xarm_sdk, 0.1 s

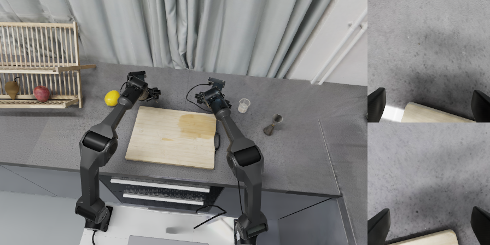R 505 -137 73, 52 -11 -85, -26 -96 -4, 86. L 508 188 71, 47 9 -88, 21 -98 2, 86. Camera -126 -37 883, 53 3 -85, 9 -100 2
right.set_servo_cartesian([505.4, -137.4, 72.7, -177.6, -31.8, -16.5])
right.set_gripper_position(729)
left.set_servo_cartesian([508.5, 187.6, 71.4, 178.8, -28.7, 12.8])
left.set_gripper_position(733)

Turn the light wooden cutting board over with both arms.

right.set_servo_cartesian([502.7, -134.9, 45.3, -178.5, -28.3, -16.5])
right.set_gripper_position(731)
left.set_servo_cartesian([505.4, 185.5, 46.0, 178.9, -24.5, 13.1])
left.set_gripper_position(752)
